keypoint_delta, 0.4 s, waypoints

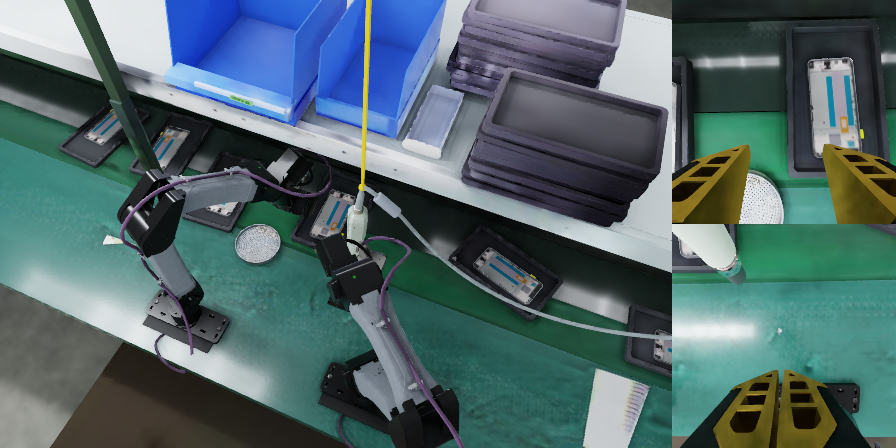R 51 977 466, 14 93 34, 92 0 -39, 0. L -99 1049 775, 21 86 47, 91 0 -41, 59. Camera 1152, 0 83 56, 100 0 0

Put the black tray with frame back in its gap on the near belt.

done
